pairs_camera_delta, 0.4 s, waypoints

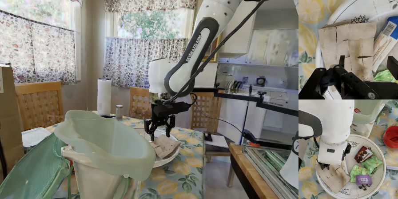R 50 174 702, 4 96 26, -91 14 -38, 74. Camera 408, 8 -97 -21

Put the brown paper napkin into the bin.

position x=+4 y=+50 z=+14 rotation rx=+0.0 ry=+0.2 rz=+0.0 grip=-1
